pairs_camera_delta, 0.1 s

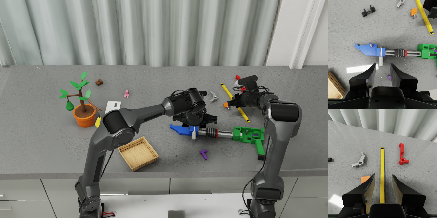R 313 -44 1499, -25 -7 97, 95 -23 23, 38. L 115 60 1326, 9 42 90, 99 4 -12, 32. Camera 1065, 0 -71 -70

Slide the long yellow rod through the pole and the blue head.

R: position x=-4 y=+3 z=+13 rotation rx=+0.1 ry=-0.3 rz=-0.3 grip=-5 | L: position x=+0 y=+0 z=+0 grip=+1
